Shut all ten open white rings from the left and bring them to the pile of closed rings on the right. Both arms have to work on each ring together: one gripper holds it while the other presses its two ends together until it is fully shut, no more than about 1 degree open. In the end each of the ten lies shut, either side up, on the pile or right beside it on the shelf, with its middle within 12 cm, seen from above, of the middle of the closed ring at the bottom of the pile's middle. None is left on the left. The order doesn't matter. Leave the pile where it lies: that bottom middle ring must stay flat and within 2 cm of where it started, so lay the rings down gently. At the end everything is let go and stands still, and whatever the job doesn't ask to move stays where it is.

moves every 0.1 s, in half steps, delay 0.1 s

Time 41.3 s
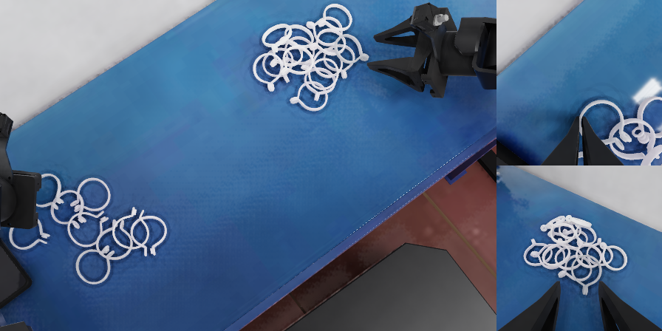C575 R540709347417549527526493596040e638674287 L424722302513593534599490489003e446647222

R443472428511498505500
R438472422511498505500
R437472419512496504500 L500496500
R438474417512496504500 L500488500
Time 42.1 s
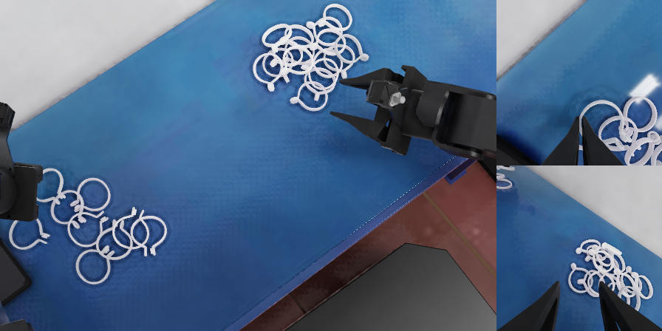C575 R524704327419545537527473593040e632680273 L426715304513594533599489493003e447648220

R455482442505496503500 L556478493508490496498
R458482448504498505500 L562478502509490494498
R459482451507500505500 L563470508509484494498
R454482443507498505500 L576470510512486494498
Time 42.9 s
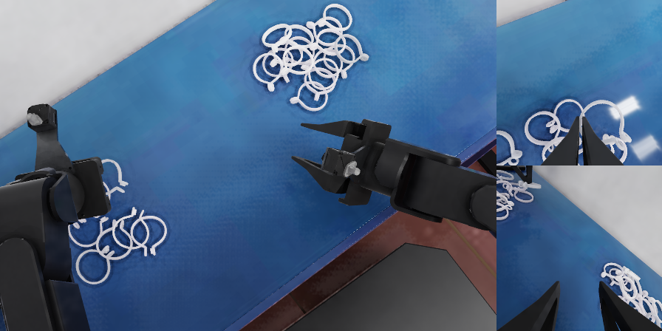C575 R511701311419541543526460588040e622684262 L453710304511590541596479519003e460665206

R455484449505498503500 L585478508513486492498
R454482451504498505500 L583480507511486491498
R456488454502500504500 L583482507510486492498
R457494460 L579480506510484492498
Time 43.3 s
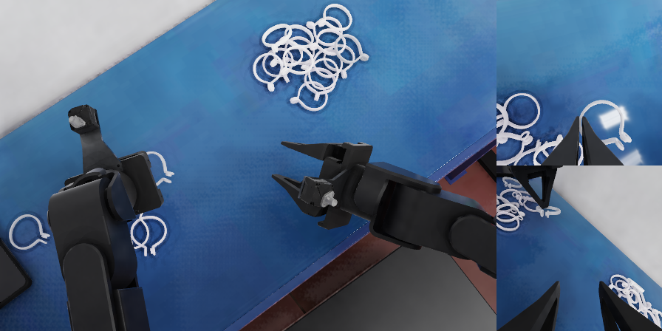C575 R505698306419538545527455585040e618685259 L467709306510588546592474530003e469672205

R463500466 L573482505509486491498
R470502474 L554484504507492493498
R474500484e483504507 L539486503508494496498
R475498490e485504514 L530490499506492499498
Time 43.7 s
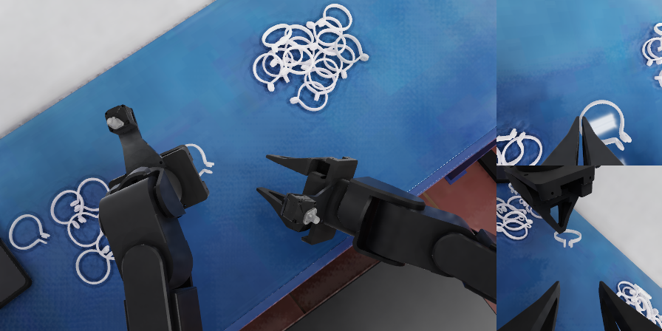C575 R502699303420538545527456586040e615686258 L476708307510586549589470534003e476676206

R476498493 L534492497505494496498
R484498501 L533490499505496496498e512508494
R487502498 L523490499504496498498e506504495
R488500496 L522492496503498500498
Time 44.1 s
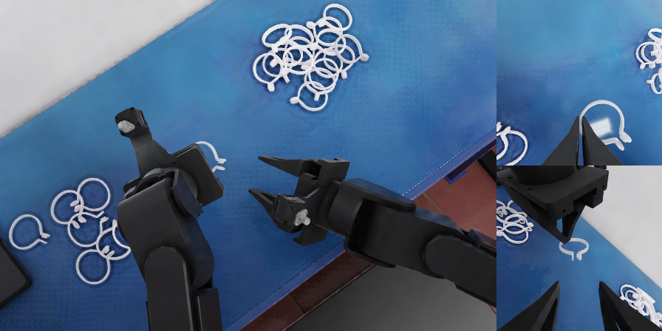C575 R500700303419539545527456586040e614686259 L480707307509586551586468539003e480678206

R487498498 L520494497
R485496497 L527494497504498498498
R485498497e493502517 L526494498
R488498496e494502515 L518494498
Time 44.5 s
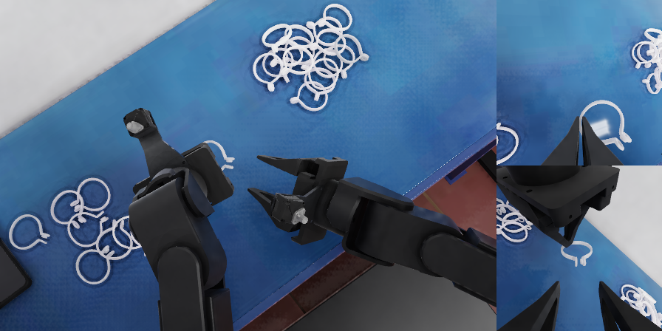C575 R500700304419538545528457586040e613686260 L483707307509585551585467540003e481678206

R487498494 L510496497
L506496495
L506496495
L506496495
L506494495
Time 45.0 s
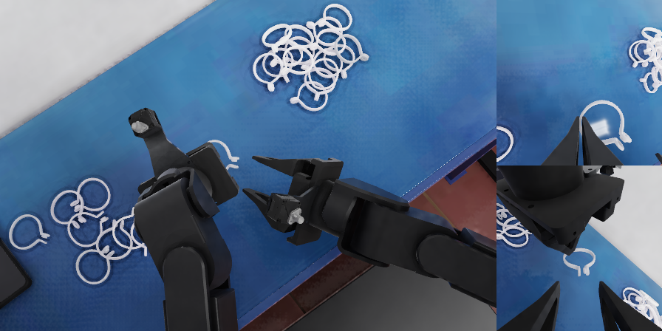C575 R498699303419538544527457586040e612686261 L484706307509585552585466540003e482679206

L504496498
L501498498
hold
hold
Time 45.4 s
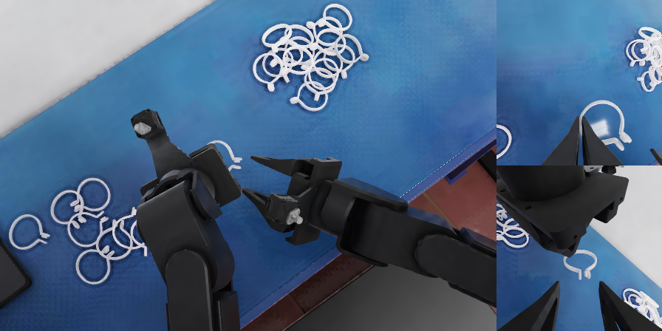C575 R498700302418538543526458587040e612686264 L484706307509585552585466539003e482679205

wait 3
R494504508497492498500
R490506515492484497500
R492504529495488497500
R494504525
R494510515
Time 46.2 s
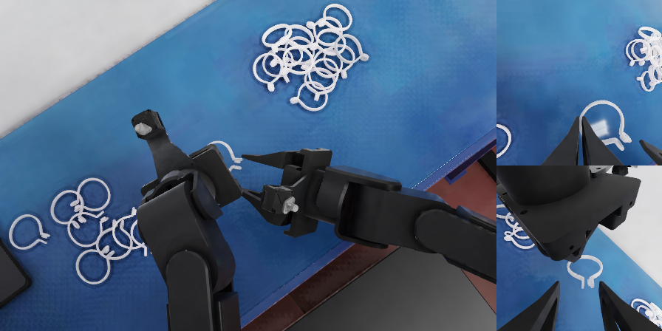C575 R495700304416541535518461590040e611686269 L484706307509585552585466539003e482679205

R492512511
R489506512
R486498510
R487498508
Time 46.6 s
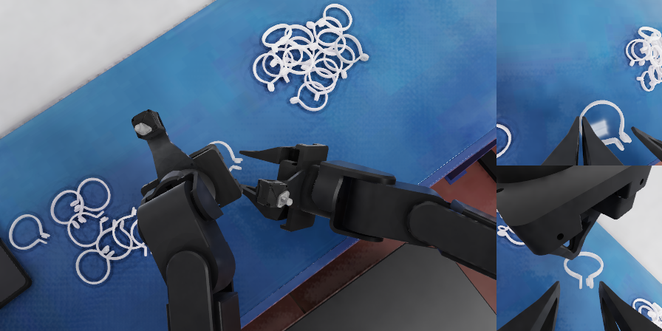C575 R495703306416543535517460590040e610686270 L484706307509585552585466539003e482679205

R488498504
R490494500
R490490500499502504460
R490490500498502506460
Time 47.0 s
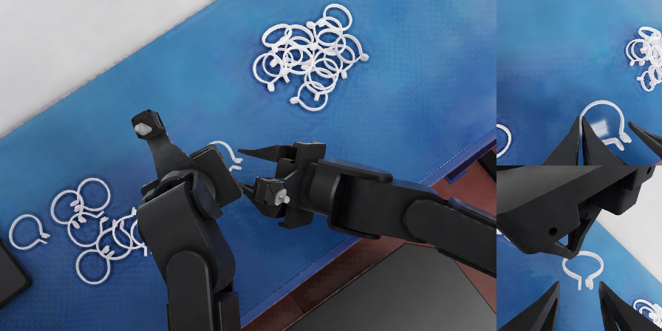C575 R494703306416543534517460590016e610686271 L484706307509585552585466539003e482679205

R491490499499502504474
R491492499498502503495
R491492499
R494492498
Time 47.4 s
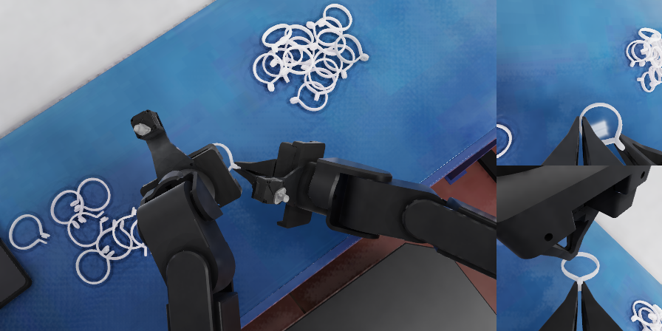C575 R494703307416542535518461590003e609686270 L484706307509584553585466540003e482679205

R497494498
R497496498
R497496498
R497496498
R497496498
R497496498
R498498499
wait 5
L500502500500498500514
L500502500500498500513
R503504502 L495494497501500498511
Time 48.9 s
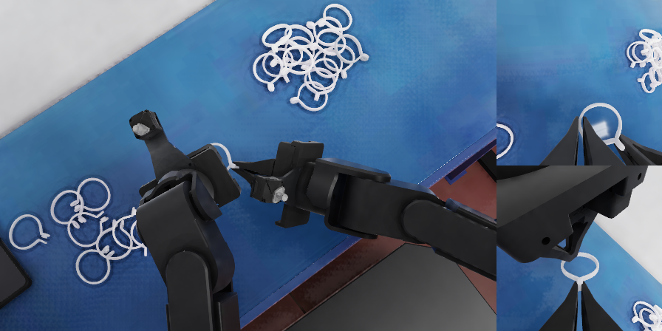C575 R493702306416541535519462590003e609686269 L484706307509585553586467540014e482679205

R514516508 L485484494
R537518521500500497498 L456482489
R561524535497502498498 L430482485
R560522543 L430486488500494503500
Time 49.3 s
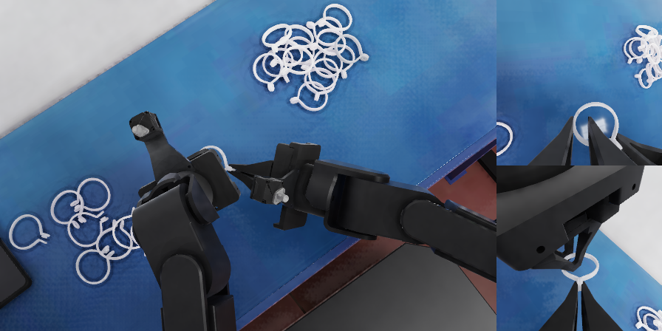C575 R494702306413538531518465592003e611686270 L483704305514584552586463536016e480678204

R572524558495506497498 L418490488494480505500e463482496
R583524573487506501498 L401498484490470507500e464482499
R595528584494508498498 L389500483489470512500
R606534597493512495498 L360508472485460514504
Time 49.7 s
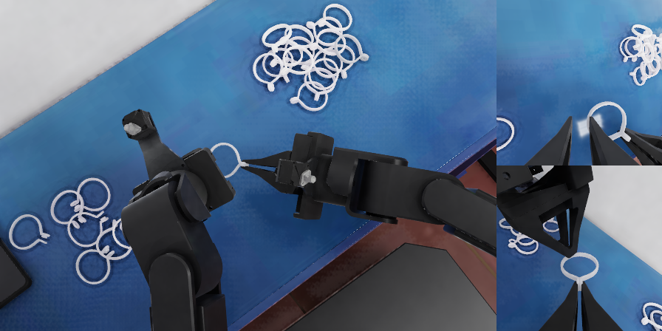C575 R498701307409534522516479596003e615685271 L485702305516585549583461540020e479677205

R596536593499516492498 L353510472487462515500
R592538592508516486498 L352512474493468517500
R585540584510516483498 L350514470493470517500
R584542582508516481498 L349516467490468517500e441470476
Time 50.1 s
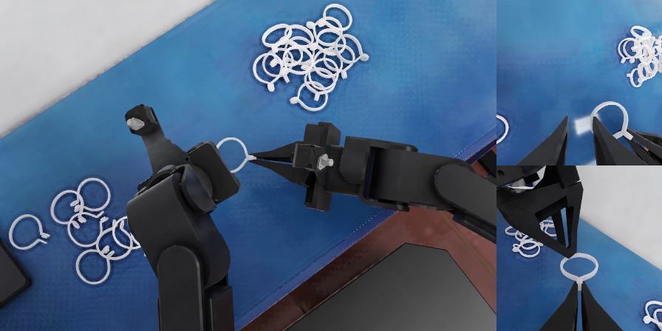C575 R499700308407531521516482597003e617684272 L486702306516585549582461541025e478677207

R583542580508518481498 L348516466490468517500e440468475
R581540579508518481498 L347516463489470522506
R582542578508516481498 L347516463491468520500
R582540578508516481498 L347516463491468520500
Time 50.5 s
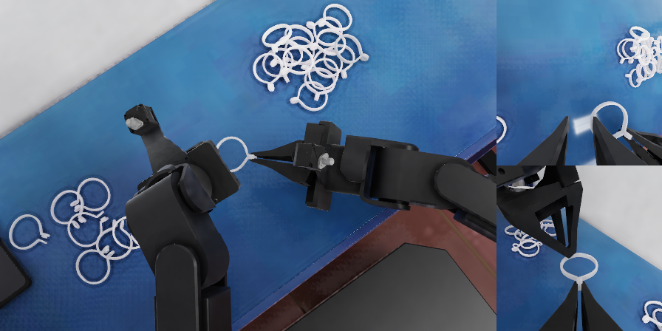C575 R499700308407531521516482597003e617684273 L485702306517585549582460542025e477676207

R582540578508516481498 L347516463490468520500
R582540578508516481498 L348516462490468520500e444470472
R582540578508516481498 L348516462490468520500e441468472 B501500495
R580538577510516483498 L346514460489470522500 B501500493
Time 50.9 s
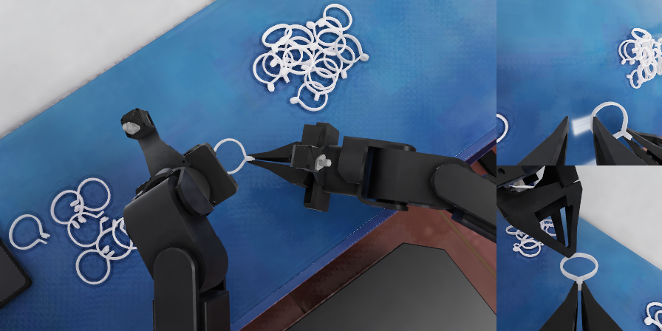C575 R498700307407532520514482597003e616684273 L484702305516585550581460543025e476676205

R578538579509516484498 L346514460490470520500 B501500491
R500500500500500500498 L500500500500500500500 B500500500
B500500500
R497500498 L503500502
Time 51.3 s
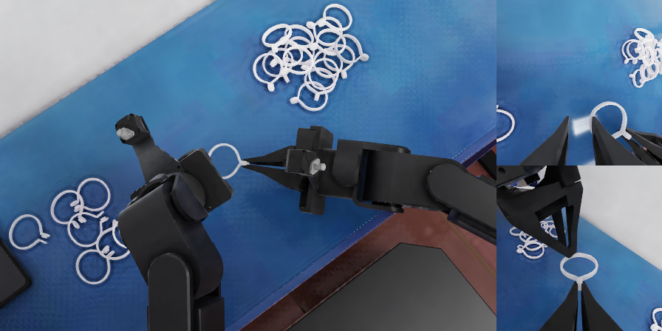C575 R496700306407532518513482598003e615684273 L483702304515585550580460544021e475675205

R500504500 L496498505
R503504502 L495498504
R506506505 L493498502
R506506505 L493498502
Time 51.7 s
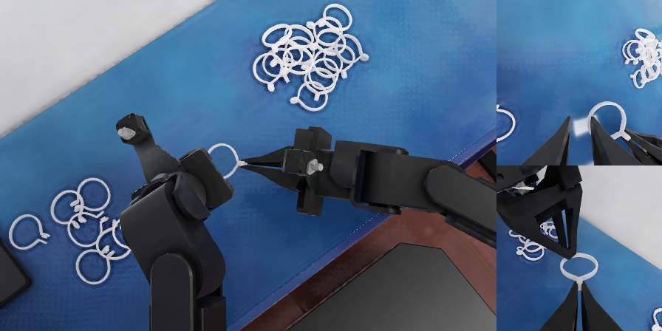C575 R496700306407532519514482597003e614685273 L483702304515585550581460544021e475675205

R506506505 L493500502
R506506505 L493500502
R505506504 L493498502
R505506504 L495498504
R503504502 L496498502
R504504501
R504504501 L502498504
R504504501 L506496505
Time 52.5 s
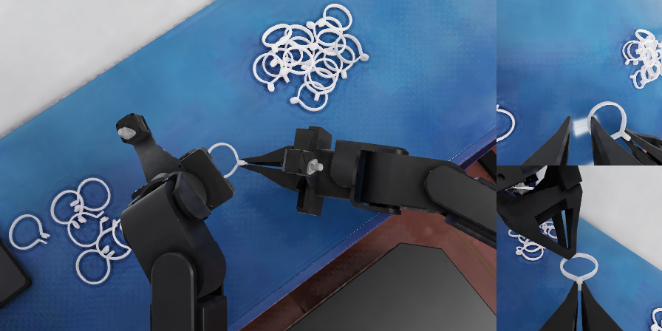C575 R496700306407532520515482597003e614685273 L483702304514585550580460545021e475676205

R504504501 L509494504
R504504501 L508490506
R502502501 L503482502e481490506
R502502501 L502474501e475486504
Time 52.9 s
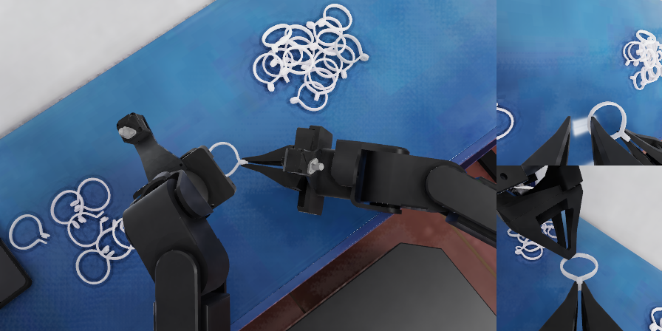C575 R496700307407532520515482597003e615685273 L484702305514586549579460547021e475675206

L496468499503504502500
R501506498 L482470494
R500504500 L486480495
L488486499
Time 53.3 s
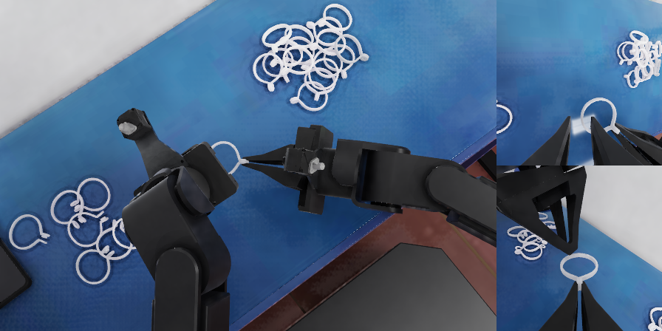C575 R496700307407532520515481597003e615684273 L484698304515586549580460545021e473674206

R500504500 L493490500e484490498
R500504500 L491490498e484490498
L491490498
L493492500
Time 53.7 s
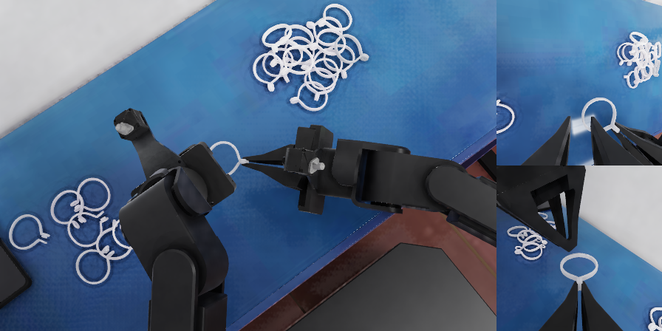C575 R496700307407532520515481597003e615684273 L484698304515586550579460546021e472673206

L494494501
L497496500
hold
hold
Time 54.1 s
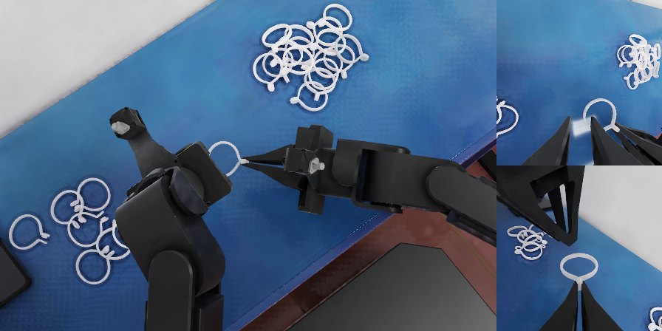C575 R496700307407532520515481597003e615684273 L483697304514585550580460545021e471673206

hold
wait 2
R521508518497506498498 L470500493
R542514537492510497498 L441500486
R555522553488520493498 L412508481494486505500
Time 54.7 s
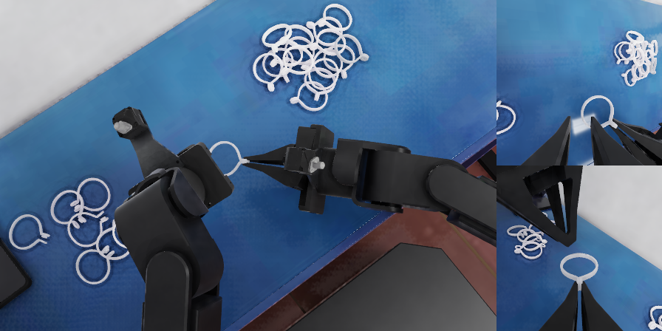C575 R499701309408533521516484597003e616684273 L481696303517585550581459542021e469672205

R561528563484530488498 L403516483486474505500
R534512535489520494498 L442518491489480502500e476484502
R526508532490518497498 L443520490489478502500e475482506
R531514543484526495498 L430524483482474504500
